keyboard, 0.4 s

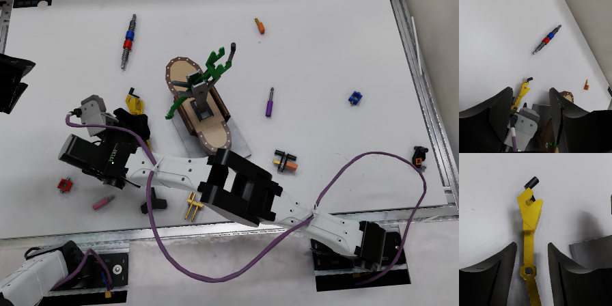R -241 777 363, -1 35 94, 86 -47 18, 38. L -396 552 353, -14 58 80, 55 -63 55, 47. Camera 804, -1 94 33, 100 1 0

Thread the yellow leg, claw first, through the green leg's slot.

R> a1 r4 x1
